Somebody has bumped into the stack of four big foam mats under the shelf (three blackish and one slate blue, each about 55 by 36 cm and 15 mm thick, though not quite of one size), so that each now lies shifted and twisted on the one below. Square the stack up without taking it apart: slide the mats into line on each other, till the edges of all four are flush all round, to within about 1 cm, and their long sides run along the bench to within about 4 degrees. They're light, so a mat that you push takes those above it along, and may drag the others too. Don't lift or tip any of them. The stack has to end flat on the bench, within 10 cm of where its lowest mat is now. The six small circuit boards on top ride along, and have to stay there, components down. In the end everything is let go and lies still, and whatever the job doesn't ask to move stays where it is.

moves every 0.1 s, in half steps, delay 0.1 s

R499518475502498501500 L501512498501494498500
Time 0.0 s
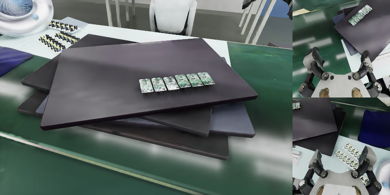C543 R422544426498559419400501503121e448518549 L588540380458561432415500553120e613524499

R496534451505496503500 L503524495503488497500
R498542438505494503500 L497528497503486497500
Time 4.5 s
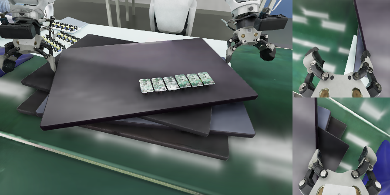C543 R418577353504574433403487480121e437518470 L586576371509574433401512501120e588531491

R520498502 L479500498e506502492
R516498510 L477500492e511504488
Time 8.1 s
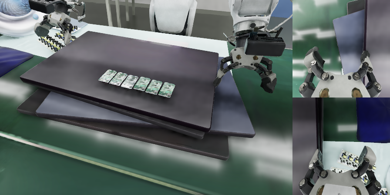C543 R412577405467573440407486534119e445531520 L566576336488574433406513531118e590531455

R514500498 L480500504
R513500496 L480502504
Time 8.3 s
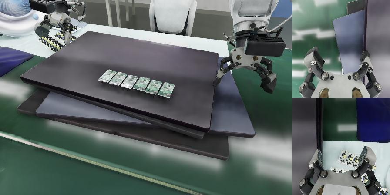C543 R412577405467573440407486534119e445531520 L566576336488574433406513531118e589531455

R513498496 L481502506
R513498496 L481502506
R513500496 L481500506
R513498496 L481500506
R513498496 L481502506
R513498502499500498500 L475502501501506502500
R513498509499502498500 L470504497501508502500
R514498511499502498500 L467504495502510501500
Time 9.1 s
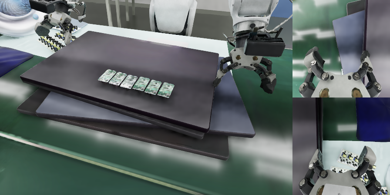C543 R412577406467573441407486535119e445531521 L565576335488573433406513531118e589531454

R514498511499502498500 L468502497502510501500
R499500511 L488502495501508502500
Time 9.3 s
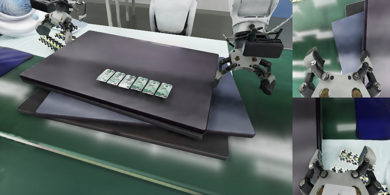C543 R412577408465573442408486537119e445531522 L564576334487574434407513533118e589530453

R482502510 L510502493501506502500
R474504491 L521506500
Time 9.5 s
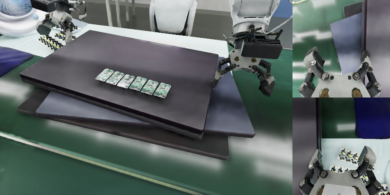C543 R412577408466574441408487536119e445531522 L563576333485574434407513536118e590530452

R468508476 L529510506
R477512465 L520516517
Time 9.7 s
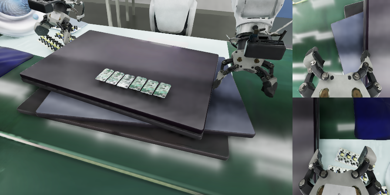C543 R409578407467574441408487536120e445531521 L565577333484574434408512536119e591530452

R487516464 L511520522
R501514475 L501516518
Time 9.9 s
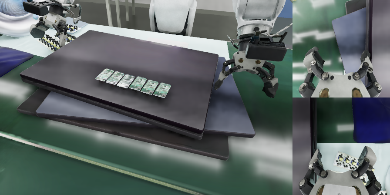C543 R407579404466574441408487536120e444531518 L567578335484574434408512536119e592530454

R506508484 L496510514
R514504490 L486502508
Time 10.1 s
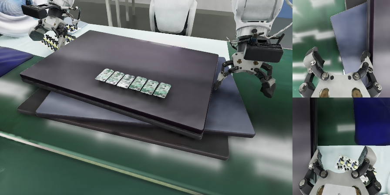C543 R407580402467574441408487536120e444532515 L567580336484574435408512536119e592531455

R517500493 L480502508
R521498494 L478502509
